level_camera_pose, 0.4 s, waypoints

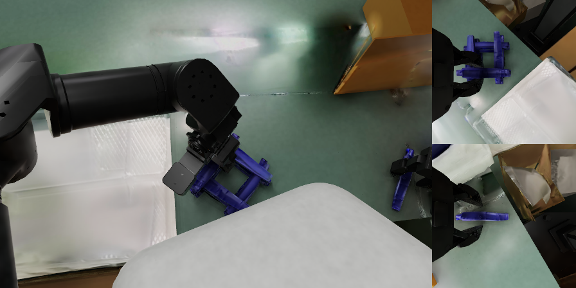R 489 852 174, 0 100 0, -92 0 39, 58. L -1 786 204, 0 100 0, -79 -1 61, 33. Camera 869, 0 95 30, 100 0 0
R622713293500600500408500539058 L500697301500600500421499561033

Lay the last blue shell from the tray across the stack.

R622714293500600500408500539000 L500697301500600500421500561052
